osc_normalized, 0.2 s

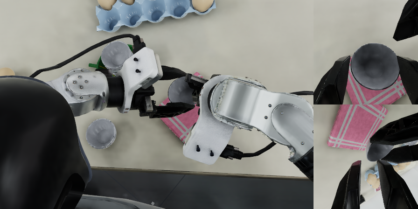R 251 -84 106, 40 42 -82, 15 85 51, 19. L 267 -45 85, 27 -81 -51, -95 -32 2, 56. Camera -17 -195 727, 36 27 -89, 12 -96 -24

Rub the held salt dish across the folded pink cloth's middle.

[0.032, 0.036, -0.071, -0.004, 0.002, -0.002, 0.52, 0.000, 0.000, 0.000, 0.000, 0.000, 0.000, -0.11]
